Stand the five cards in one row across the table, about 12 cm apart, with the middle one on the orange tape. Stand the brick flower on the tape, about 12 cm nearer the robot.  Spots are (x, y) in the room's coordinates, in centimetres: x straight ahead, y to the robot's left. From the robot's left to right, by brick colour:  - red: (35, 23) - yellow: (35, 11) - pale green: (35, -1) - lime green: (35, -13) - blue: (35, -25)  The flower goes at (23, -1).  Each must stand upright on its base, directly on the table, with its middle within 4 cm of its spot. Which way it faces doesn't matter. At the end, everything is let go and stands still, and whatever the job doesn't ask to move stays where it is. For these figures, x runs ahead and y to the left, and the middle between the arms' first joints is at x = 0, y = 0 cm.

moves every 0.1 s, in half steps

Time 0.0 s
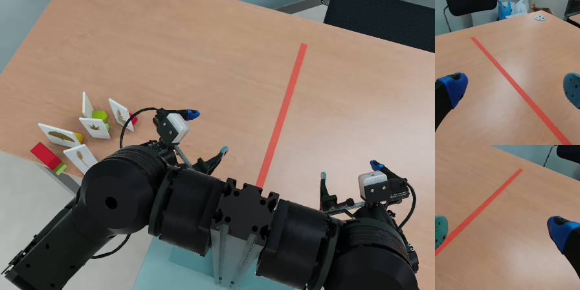C567 R564687314483530594597490521096e560655217 L497682331580521556558496419095e432653257

L484500509502486506500
L471500516501472510500
L463498516500464513500
L463498516500464513500
L463496514498464513500
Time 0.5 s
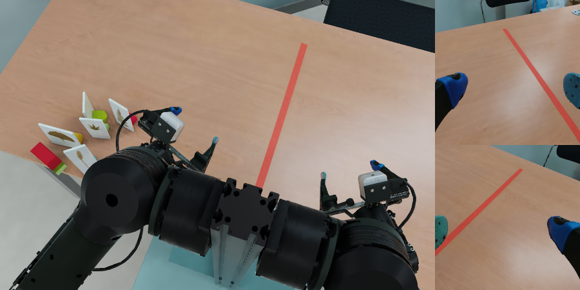C567 R564687314483530594597490521096e560655217 L489683336560528575578503437095e436652251

L463498514497464511500
L464496512497464511500
L464498512497464511500
L463496510496464512500
L463498510495464510500
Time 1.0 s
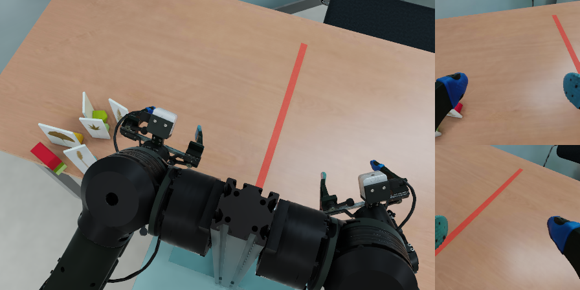C567 R564687314483530594597490521096e560655217 L477683340527536589593513466095e444653245

L465496509495464510500
L465498509495464510500
L467496509494464508500
L465498507494464506500e513524515
L465496507494464506500e505526522
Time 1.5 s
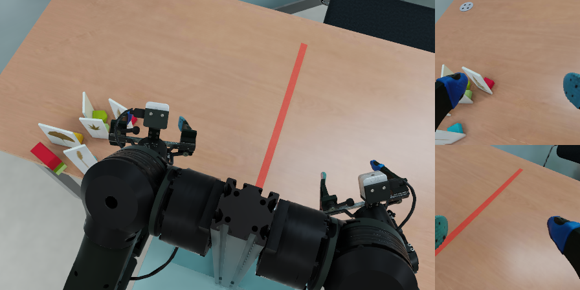C567 R564687314483530594597490521096e560655217 L465684341492543590597522498095e451658245

L466496505492466509500
L466494505492464507500
L465496503491464505500
L465496503490464503500
L463498502490464503500
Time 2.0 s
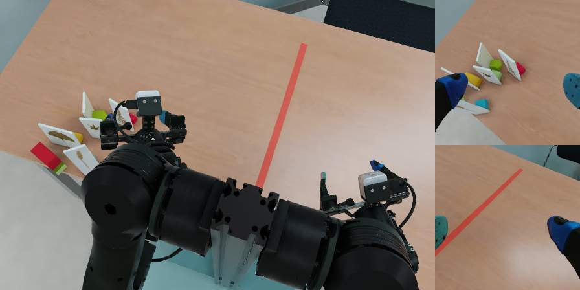C567 R564687314483530594597490521096e560655217 L455684342461549578591531527095e457666251

L465496503490466503500e522532541
L470498499492472502500e513526540
L478496503494478502500
L488500502496488501500
L492498501498490501500
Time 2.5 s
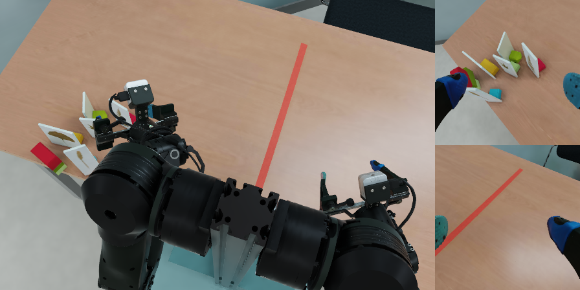C567 R564687314483530594597490521096e560655217 L449683342445552565583535543095e462671258

L489500497496490501500
L487500498496488499500
L487500498494488500500
L487500498494488500500
L489500499496490501500
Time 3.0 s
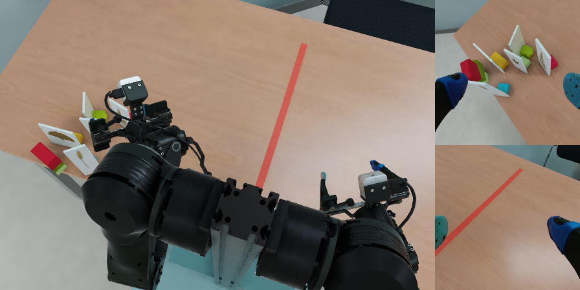C567 R564687314483530594597490521096e560655217 L445684341437553557578538550095e465673262

L496500499498494501500
hold
hold
hold
hold
L482502489499504490480
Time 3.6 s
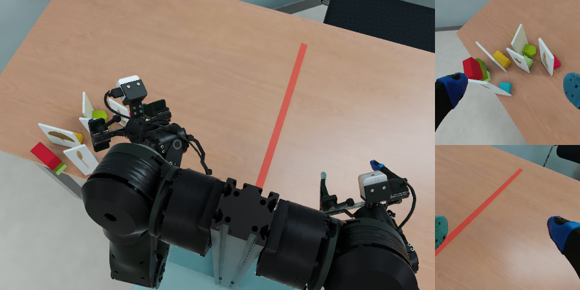C567 R564687314483530594597490521096e560655217 L445685341438556555578536551091e465673261

L465506478500508481479
L443514468503506482488
L442530464500506481500
L444534464497506484500
L439530463496506482500
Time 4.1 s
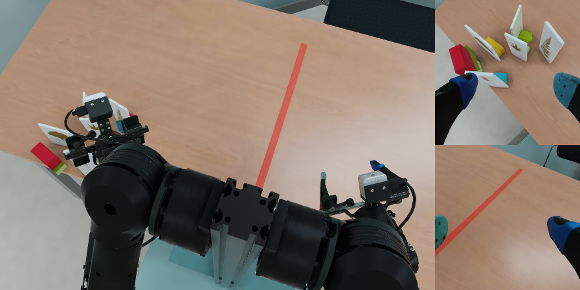C567 R564687314483530594597490521096e560655217 L434691334456567560588518545075e455665250

L441528462496506480500
L442522464498504486500
L461514477498504492500e470462478
L468512481498502492500e465464484
L474510483497504490500
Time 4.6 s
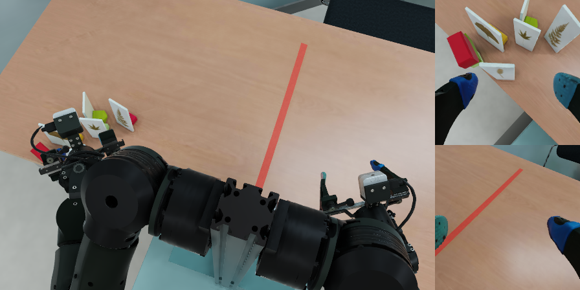C567 R564687314483530594597490521096e560655217 L425696328467573561591507541075e450656244

L473510482496504493500
L477506487498504494500
L482506489498502494500
L484506490
L487506492499502496500e482482495
